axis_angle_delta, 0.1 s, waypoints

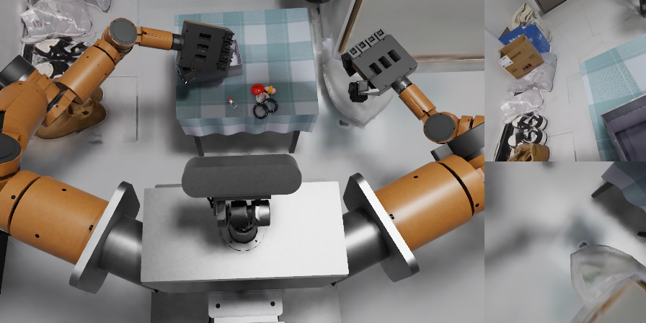R 450 -348 124, 8 8 -99, -99 8 -7, 34, tips -96 -77 145, -93 -111 149, -68 -127 147, -37 -90 43, -19 -109 36. L 577 104 74, 56 32 -77, 50 -87 -1, 71, tips -96 70 152, -118 143 153, -93 162 152, -37 90 42, -19 109 34. Camera -219 0 1279, 34 -1 -94, -4 -100 -1

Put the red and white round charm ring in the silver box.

right position: 0.0 0.0 0.0; rotation: -0.48 -0.72 0.50 0.1; gripper: 3.2; thumb: 0.0 0.0 0.0; index: 0.0 0.0 0.0; middle: 0.0 0.0 0.0; ring: 0.0 0.0 0.0; little: 0.0 0.0 -0.1
left position: 0.1 0.0 2.2; rotation: -0.08 -1.00 0.02 0.1; gripper: 7.0; thumb: 0.0 0.1 -0.1; middle: 0.0 0.0 0.0; ring: 0.0 0.0 0.0; little: 0.0 0.0 0.0
